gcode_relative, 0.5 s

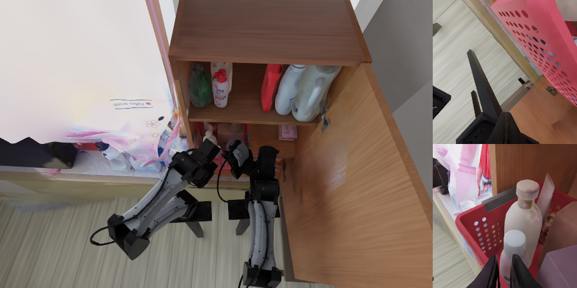R 165 -29 185, 63 71 -32, 75 -66 1, 12. L 111 41 133, 24 -20 -95, 68 -66 31, 0. Camera -196 11 972, 46 -1 -89, -5 -100 -1

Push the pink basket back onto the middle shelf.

T1 G91 G1 X26.5 Y-48.8 Z8.4 A2.0 B-2.3 C-20.4 S44.9
T2 G91 G1 X5.4 Y-17.6 Z-27.0 A8.6 B-13.6 C-13.4 S0.0
